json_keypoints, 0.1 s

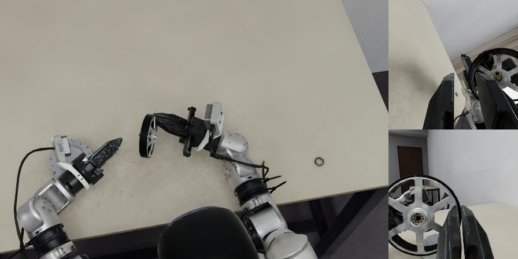R 379 -35 185, 47 78 42, 86 -51 -1, 4. L 374 56 149, 43 -90 6, -46 -16 88, 21. Camera -120 73 1061, 45 -17 -88, -35 -94 0
{"right": {"points": [322.8, -127.7, 134.0, 368.7, -28.4, 184.7, 389.3, -40.7, 184.5]}, "left": {"points": [322.8, 164.5, 142.4, 364.9, 53.0, 167.1, 383.6, 59.6, 131.2]}}

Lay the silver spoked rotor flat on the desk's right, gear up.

{"right": {"points": [322.3, -128.0, 134.9, 364.5, -35.1, 198.8, 381.7, -45.2, 199.0]}, "left": {"points": [318.9, 145.3, 134.5, 358.6, 38.3, 176.6, 372.7, 36.3, 139.4]}}
